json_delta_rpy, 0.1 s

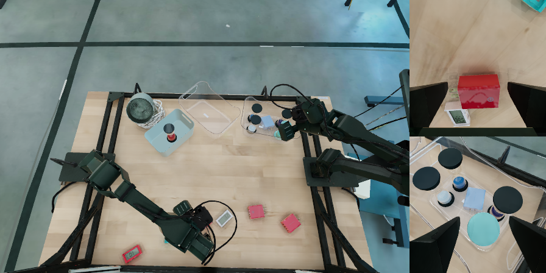R 170 -320 136, 54 32 -78, 50 -86 -1, 60. L -220 40 29, 19 -27 -94, 83 56 0, 79. Camera -264 23 935, 41 0 -91, 2 -100 1

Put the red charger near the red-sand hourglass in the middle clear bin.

{"right": {"grip": 0.77}, "left": {"grip": 1.00}}
